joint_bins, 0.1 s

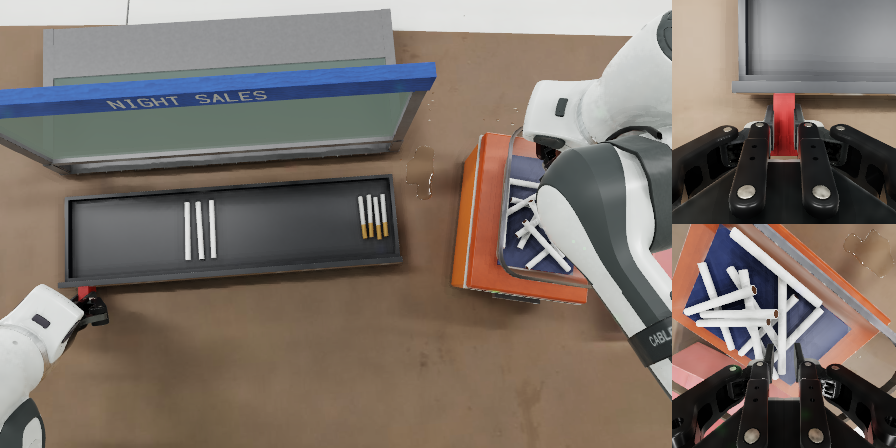R joints 6 16 5 -92 -6 102 -103, 609 -299 191, -9 -10 -99, 88 47 -13, 23. L joints 0 -14 -6 -163 2 169 -10, 449 401 44, 34 3 -94, 8 -100 0, 18. Camera 446 18 877, 15 -2 -99, 0 -100 2

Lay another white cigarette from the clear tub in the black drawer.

128 128 128 127 128 129 128 0 128 128 128 128 128 128 128 0
